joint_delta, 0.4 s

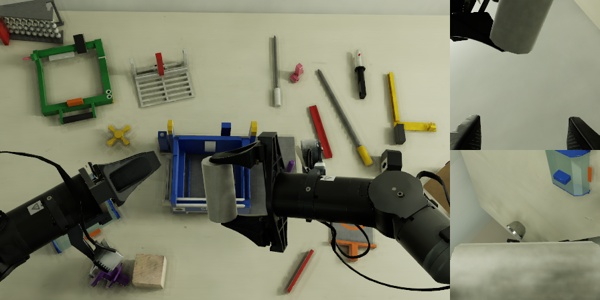R joints 29 73 -43 79 45 30, 217 -22 251, 21 88 -42, -71 -15 -68, 90. L joints -17 62 -23 60 -50 72, 238 87 287, 57 -82 -4, 36 29 -89, 57. Camera 3 2 849, 42 -3 -91, 0 -100 4

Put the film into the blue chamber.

R499504498496500504459 L473563460566458576499
